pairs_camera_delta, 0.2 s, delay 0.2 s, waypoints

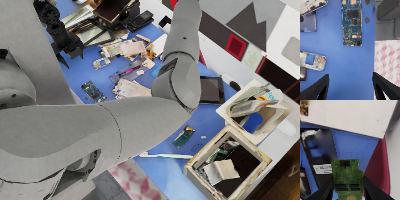R 130 -226 1169, -2 53 85, 55 -71 45, 41. L -285 -147 1049, 21 64 74, -77 58 -28, 61. Camera 939, 0 -52 -86

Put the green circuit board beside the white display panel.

R: position x=+1 y=+2 z=+2 rotation rx=+0.9 ry=+0.7 rz=-0.2 grip=-41 | L: position x=+0 y=+0 z=+0 rotation rx=-0.2 ry=+0.1 rz=+0.1 grip=+1
